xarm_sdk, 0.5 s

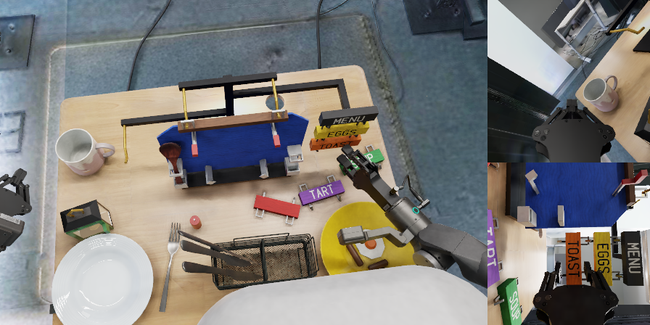R 382 -211 128, 87 49 -4, 4 1 100, 41. L 402 422 203, 92 -34 -18, -36 -62 -70, 0. Camera 96 43 912, 36 -5 -93, -13 -99 0
right.set_servo_cartesian([381.7, -211.2, 128.0, 92.3, -0.8, 119.5])
right.set_gripper_position(486)
left.set_servo_cartesian([401.6, 422.3, 202.6, -104.3, -43.7, -100.0])
left.set_gripper_position(0)

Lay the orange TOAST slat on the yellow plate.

right.set_servo_cartesian([399.0, -201.5, 128.7, 91.8, -0.8, 119.5])
right.set_gripper_position(492)
left.set_servo_cartesian([401.7, 422.2, 202.7, -104.2, -43.7, -100.0])
